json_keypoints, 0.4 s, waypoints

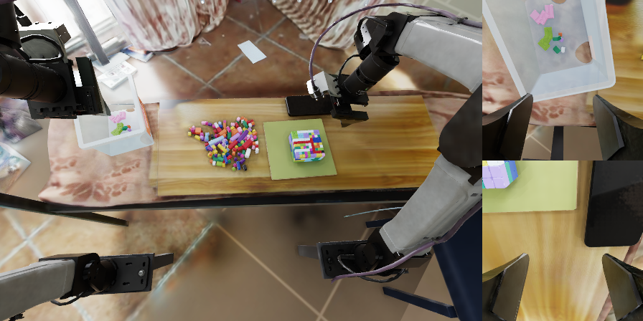R 397 -325 61, 0 20 -98, 100 1 1, 85. L 336 310 180, 52 3 -85, 6 -100 0, 70. Camera 55 2 557, 37 -4 -93, -6 -100 3
{"right": {"points": [396.2, -348.5, 178.4, 344.5, -325.2, 60.4, 449.0, -324.1, 61.1]}, "left": {"points": [273.5, 306.6, 282.4, 339.0, 265.3, 180.3, 333.9, 354.8, 180.2]}}

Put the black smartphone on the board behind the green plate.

{"right": {"points": [344.0, -373.8, 223.6, 299.1, -350.0, 102.9, 403.7, -346.5, 110.3]}, "left": {"points": [273.2, 306.7, 282.3, 338.8, 265.2, 180.4, 333.7, 354.8, 180.2]}}
